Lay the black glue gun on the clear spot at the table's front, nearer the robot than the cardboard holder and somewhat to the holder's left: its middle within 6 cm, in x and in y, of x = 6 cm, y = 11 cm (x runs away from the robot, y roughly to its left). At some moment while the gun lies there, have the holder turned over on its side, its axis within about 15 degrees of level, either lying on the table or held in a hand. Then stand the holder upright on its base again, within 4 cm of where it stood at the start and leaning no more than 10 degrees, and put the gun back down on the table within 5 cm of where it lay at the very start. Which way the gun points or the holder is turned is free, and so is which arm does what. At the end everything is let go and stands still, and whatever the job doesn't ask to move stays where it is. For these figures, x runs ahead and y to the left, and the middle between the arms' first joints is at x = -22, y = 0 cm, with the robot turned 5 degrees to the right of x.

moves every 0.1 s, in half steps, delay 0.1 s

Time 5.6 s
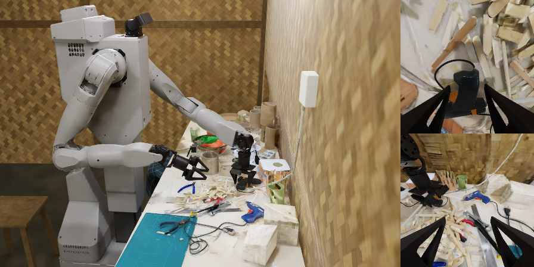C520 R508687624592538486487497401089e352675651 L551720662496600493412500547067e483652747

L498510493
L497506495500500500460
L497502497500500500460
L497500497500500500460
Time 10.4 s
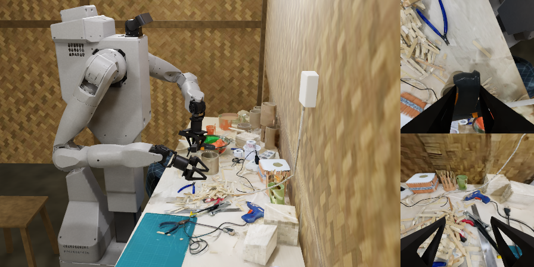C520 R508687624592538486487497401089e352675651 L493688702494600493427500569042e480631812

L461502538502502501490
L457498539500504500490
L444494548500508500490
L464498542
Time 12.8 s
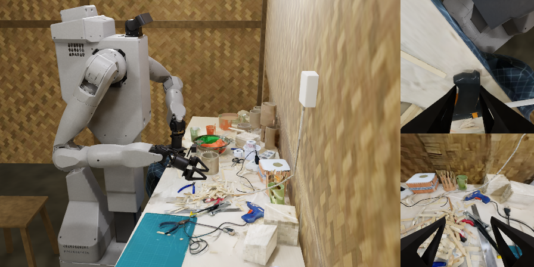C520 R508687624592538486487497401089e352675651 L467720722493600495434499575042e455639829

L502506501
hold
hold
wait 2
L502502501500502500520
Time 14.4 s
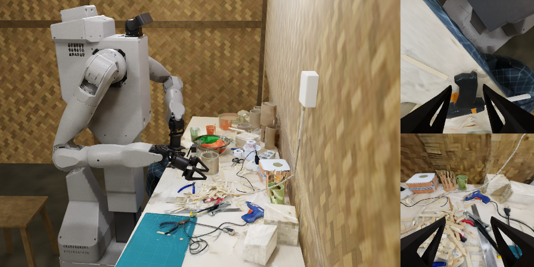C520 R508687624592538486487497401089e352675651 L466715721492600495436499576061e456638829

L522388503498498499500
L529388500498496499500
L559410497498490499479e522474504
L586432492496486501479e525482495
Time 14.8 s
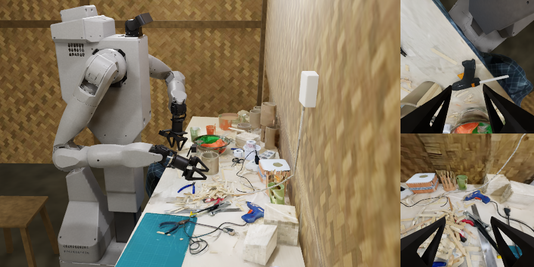C520 R508687624592538486487497401089e352675651 L470694720492599494434499575056e460632831

L588470493495486503490
L579496495497488503500
L576506492499488504500
L544504492499494502500
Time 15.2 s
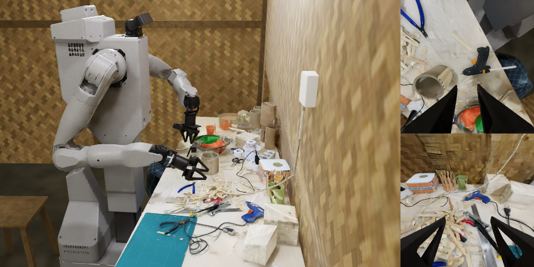C520 R508687624592538486487497401089e352675651 L487688720491599491426499568039e464630829

L540504491498494501500
L547504491496494501500
L554506493498492501500
L542506494499494502500
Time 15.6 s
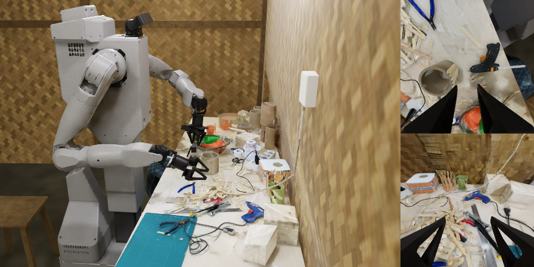C520 R508687624592538486487497401089e352675651 L496689718490599489423499564039e466631827

L531502493498496501500
L525502493498496501500
L521502498e512490495
L520502498e514490496
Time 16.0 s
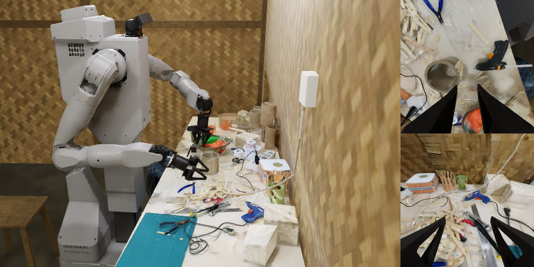C520 R508687624592538486487497401089e352675651 L501690717489599488421499561039e468631825

L521496498498498499500
L520498498
L518500497499496502500
L514502496
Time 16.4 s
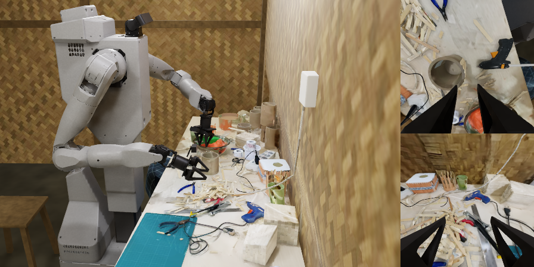C520 R508687624592538486487497401089e352675651 L505691717489599487420499560039e470630824

L509500497
L505498497
L502496499
hold
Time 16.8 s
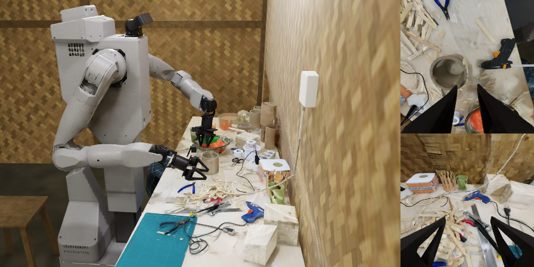C520 R508687624592538486487497401089e352675651 L506691717489599487419499559039e470631823

L497512491
L493526483
L491538483
L489542488
L492538493
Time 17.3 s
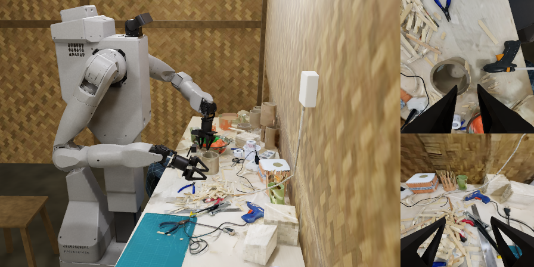C520 R508687624592538486487497401089e352675651 L506695714489598487420499560039e471633821

L495528494
L497518495
L499516498
L498518499
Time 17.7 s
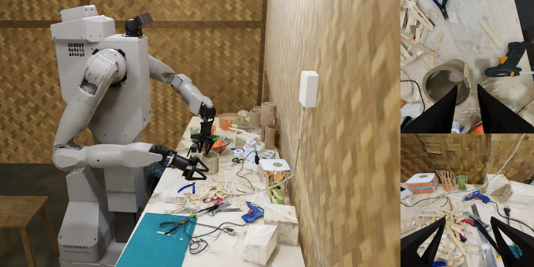C520 R508687624592538486487497401089e352675651 L505700713489598487419499559039e470635820

L498518499
L496518499
L497518497
L496514499
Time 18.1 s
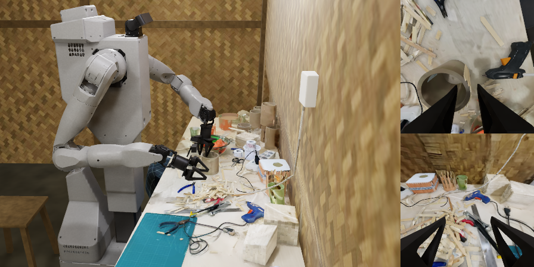C520 R508687624592538486487497401089e352675651 L505703713489599487419499559039e469636819

L498508499500500500461
L500502500500500500461
L502502501501500498477
L500502500500502500489
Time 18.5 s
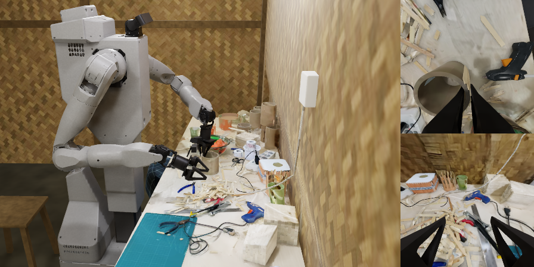C520 R508687624592538486487497401089e352675651 L504704712489598487419499559012e469637819

L500502500500502500489
L500502500500500500489
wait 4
L502482499490500491490
L502462499478500483490
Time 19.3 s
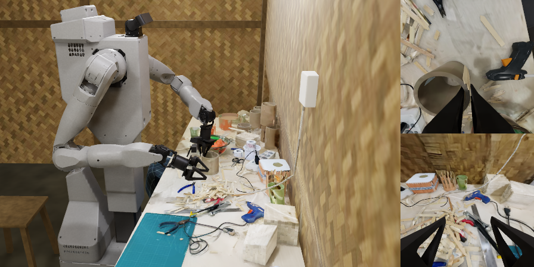C520 R508687624592538486487497401089e352675651 L505704712490598486419501559012e468637820

L498458506473500479490
L501470517473498479490
L501482511471500479490
L495488509471500479490
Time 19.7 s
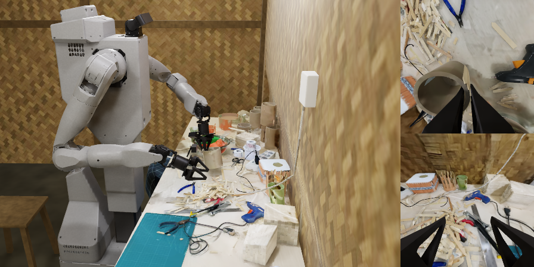C520 R508687624592538486487497401089e352675651 L507697710507594466422526556012e461635828

L498490508471500479490
L499490510471500479490
L501490511473500479490
L500488508473500477490
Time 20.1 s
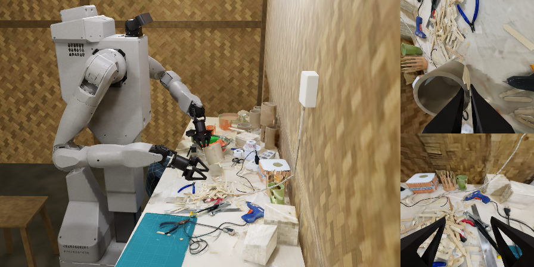C520 R508687624592538486487497401089e352675651 L508695710522581446428551548012e450633836

L502488507471500477490
L502486507470500476490
L502490509471500479490
L503490509473500479490
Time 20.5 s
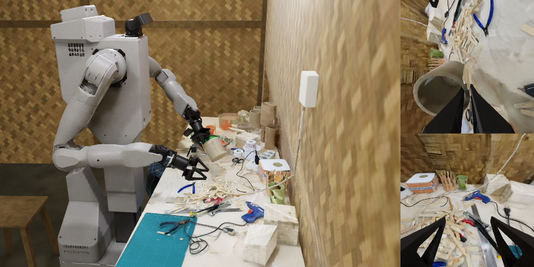C520 R508687624592538486487497401089e352675651 L509692709535562429440572533012e442631841

L505490506471500477490
L507488506471500477490e467510505
L505488506471500477490
L501490502470500476490
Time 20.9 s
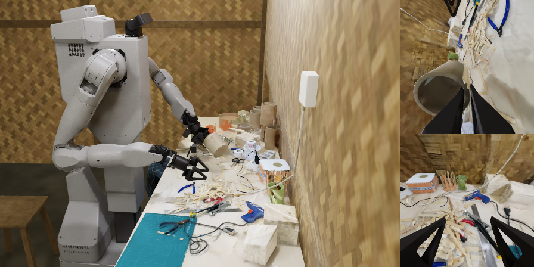C520 R508687624592538486487497401089e352675651 L511689710544538419454587516012e436631843

L498494499471502479490
L503488497469502478490
L506486495474500482490
L505490497479500485490
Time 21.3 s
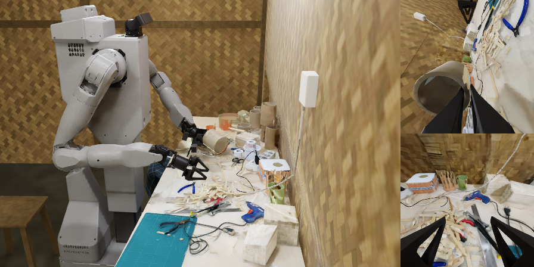C520 R508687624592538486487497401089e352675651 L512688711548513413469595497012e433635842

L503490497488500490490
L503494497
L502490499
L502490499
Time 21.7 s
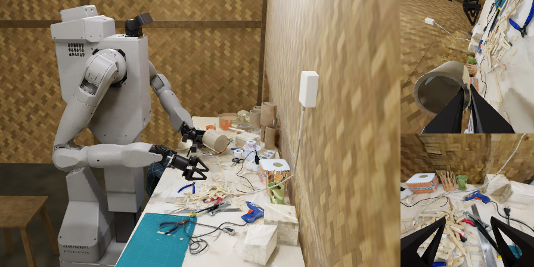C520 R508687624592538486487497401089e352675651 L511688711549505413474596491012e432637840

L502490499
L504490499
L502492499
L502496501
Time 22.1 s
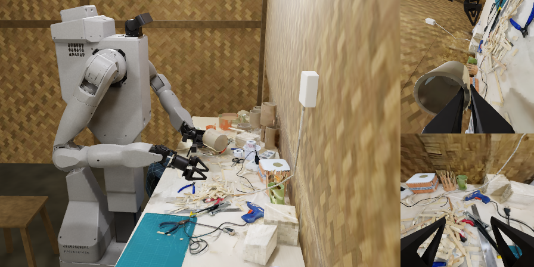C520 R508687624592538486487497401089e352675651 L512687710549504413474596490012e432637840

hold
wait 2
L500502500507500506490
L498506499513500512490
L498504501520500517490
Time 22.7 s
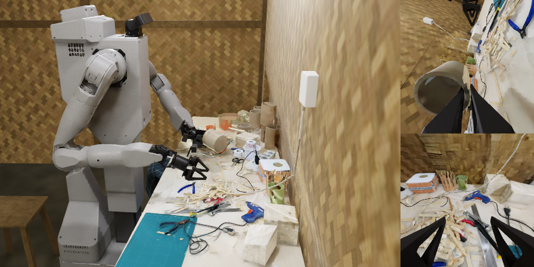C520 R508687624592538486487497401089e352675651 L511687710548508413471596493012e432637841

L496506505527500521490
L496506505529500521490
L495504503527500521490
L497506503527500521490
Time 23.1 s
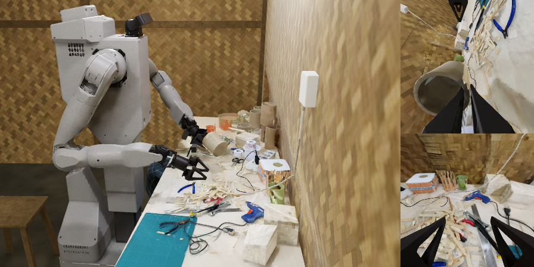C520 R508687624592538486487497401089e352675651 L510690710545532417457589512012e434633843

L496506501527500521490
L498506501527500521490
L496504499525500520490
L494504498525500520490
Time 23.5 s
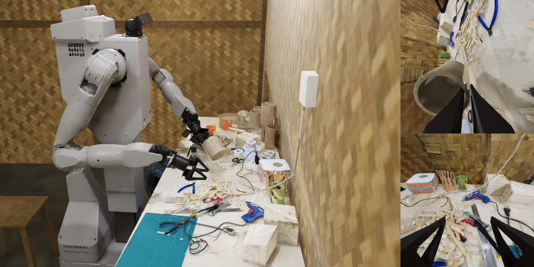C520 R508687624592538486487497401089e352675651 L509693712538556426443577529012e438631843

L493506496525502520490
L494506492525502522490
L496504493527500523490
L497502491527500521490
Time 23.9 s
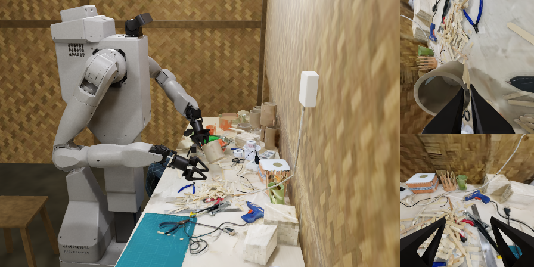C520 R508687624592538486487497401089e352675651 L507695713526576440432559544012e444632840

L497502491525500520490e538524465
L497504491525500520490e539526462
L494508492525500522490
L498508493527502521490
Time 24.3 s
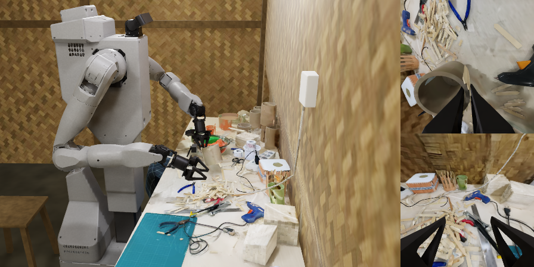C520 R508687624592538486487497401089e352675651 L505697713513589457424537553012e451635834

L500508494527502521490
L502510492525500520490
L502516492525500520490
L502512492515500511490
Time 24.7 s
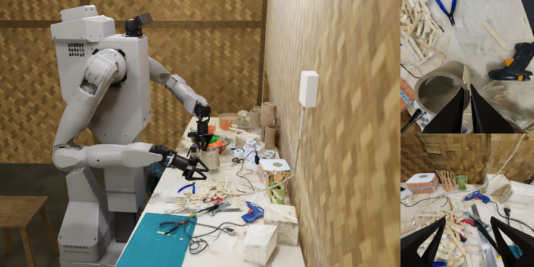C520 R508687624592538486487497401089e352675651 L504699713498597475420513559012e460638826

L502510492507500504490
L499512498507500504490
L497518503508500507490
L498518499507500506490
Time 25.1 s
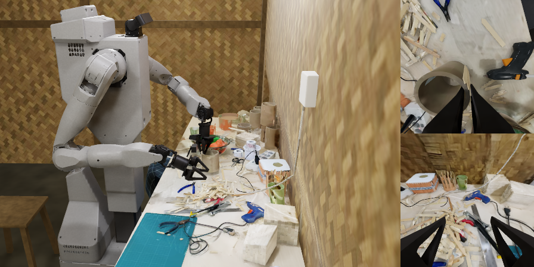C520 R508687624592538486487497401089e352675651 L504702713493598482420505559012e465639821

L495516496507500506490
L496516499507500506490
L499510498
L498508499
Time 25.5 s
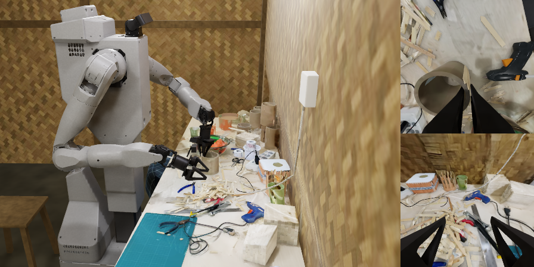C520 R508687624592538486487497401089e352675651 L504704712490598486419500559012e466640819

L498508501
L496508501
L498506501
L498508501
L498506501
L498504501
hold
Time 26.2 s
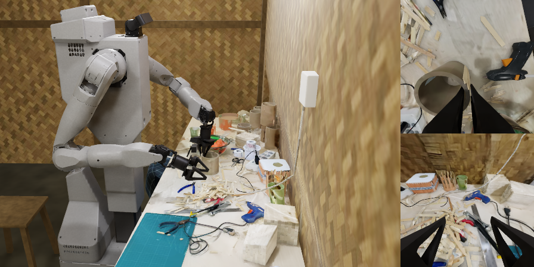C520 R508687624592538486487497401089e352675651 L504704712489598486420500559012e467640819

hold
L500502500500500500525
L500502500500500500525
L499502502502500501520
L496496501
L496496499
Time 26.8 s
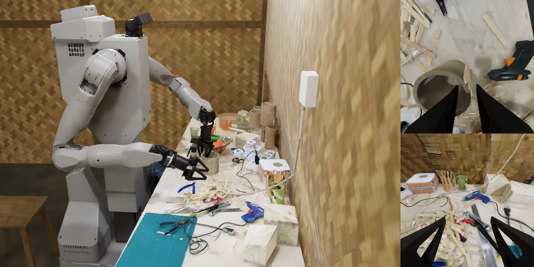C520 R508687624592538486487497401089e352675651 L505705713490599486419500559035e467640818

hold
hold
L503478503
L505456506
L497430511500502500533
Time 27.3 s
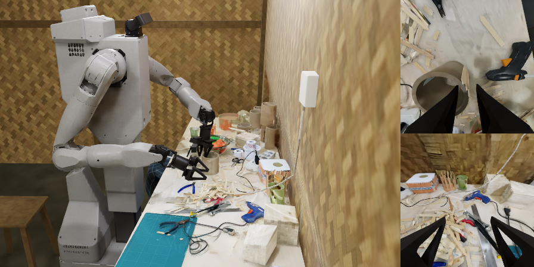C520 R508687624592538486487497401089e352675651 L504703712489598487420499560035e467639819

L494412521501504498533
L467444526501508496519
L444482525504510495500
L428504524505510497500
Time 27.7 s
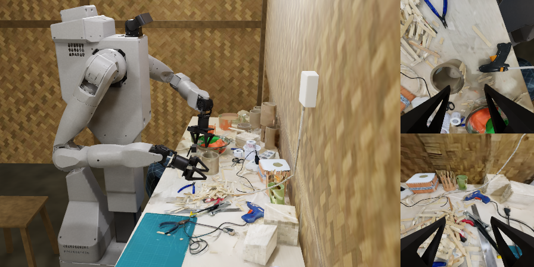C520 R508687624592538486487497401089e352675651 L500690715491599487422501563067e468634823

L423508521504512499500
L431506521505512497500
L435506520505510497500
L432512519503510497500
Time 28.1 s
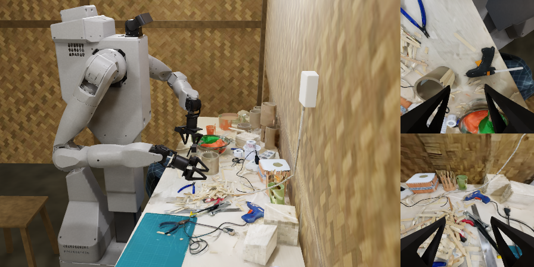C520 R508687624592538486487497401089e352675651 L486691718492599491428501570067e463633828

L429518520503510497500e481490521
L433520520504510499500e482492520
L457532516504508499500
L483540507
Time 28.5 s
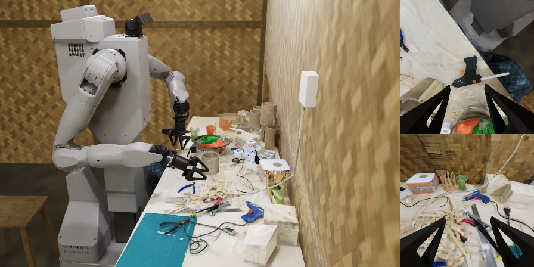C520 R508687624592538486487497401089e352675651 L471695721492599494434499575067e459632831

L483544507
L481540507502502501500
L488528505
L497522503
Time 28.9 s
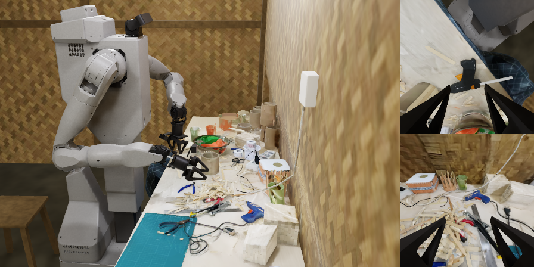C520 R508687624592538486487497401089e352675651 L469702722493600495434499575067e457634831

L498520499
L500520500
L498518499
L498516499
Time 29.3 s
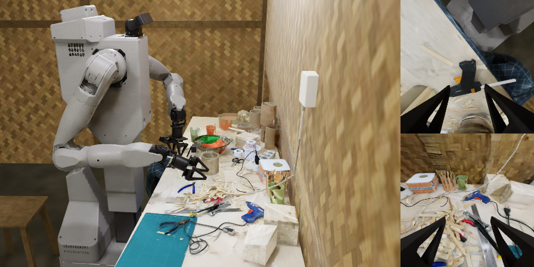C520 R508687624592538486487497401089e352675651 L469706722493600495434499575067e456635831

L498516499
L498514499
L500510500
L500504500
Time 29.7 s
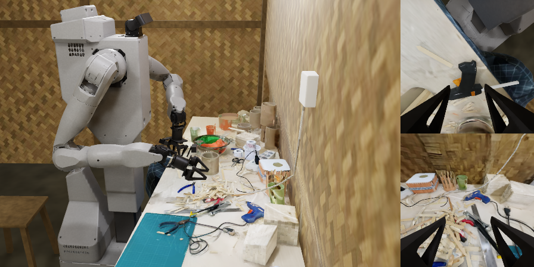C520 R508687624592538486487497401089e352675651 L468708722493600495434499575067e456636831

hold
hold
L494522498
L492538498500498500500
L488542498
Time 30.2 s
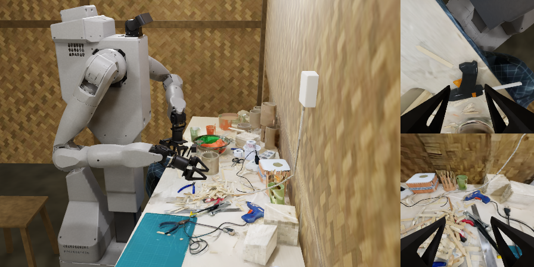C520 R508687624592538486487497401089e352675651 L469710722494600495434500575067e455637830

L490524497
L497518497
L499518498
L500520500
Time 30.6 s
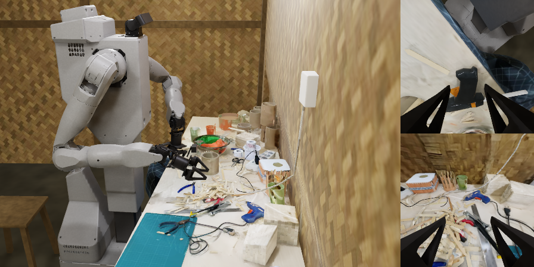C520 R508687624592538486487497401089e352675651 L467716722493600495434499575067e454639829

L498518501
L498518499
L498516499
L496516499
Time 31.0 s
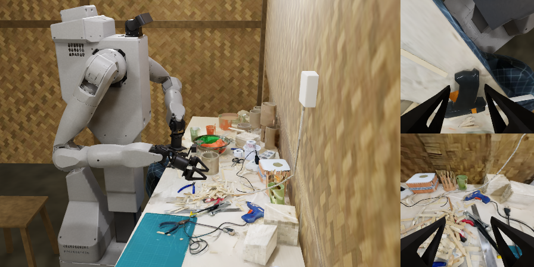C520 R508687624592538486487497401089e352675651 L467719722493600495433499575067e454640829

L498512499
L498508499500500500460
L500502500500500500460
L498502499500500500460
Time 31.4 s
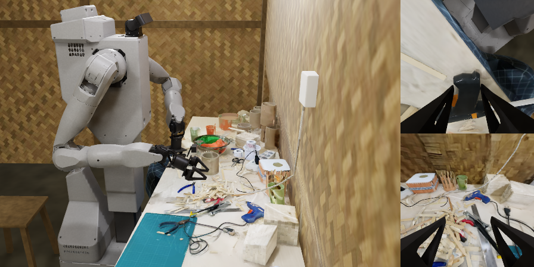C520 R508687624592538486487497401089e352675651 L467721722493600495433499575047e453641828

L500502500500500500460
L500500500500500500460
L500500500500500500460
hold
